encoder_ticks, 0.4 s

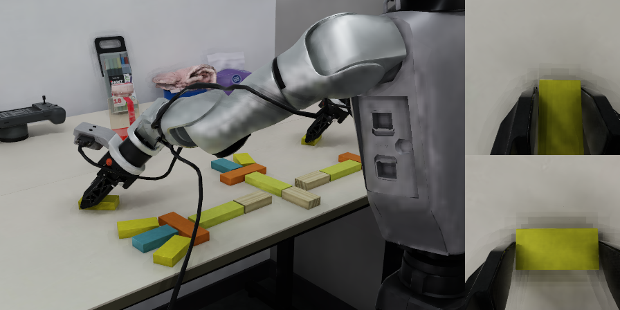R joints -62 -45 36 56 27 35 43, 399 -244 17, 50 27 -82, 46 -89 -1, 59. L joints -59 34 -37 48 -90 17 58, 400 282 13, 47 52 -72, 73 -68 -1, 29. Camera -393 630 386, 73 -60 -34, -63 -77 0
1339,1535,2458,2689,2358,2444,2532,59,1373,2440,1629,2599,1023,2239,2712,29

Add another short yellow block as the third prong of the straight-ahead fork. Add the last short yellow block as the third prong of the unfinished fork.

1345,1463,2443,2533,2391,2574,2520,18,1369,2490,1652,2472,978,2287,2814,0
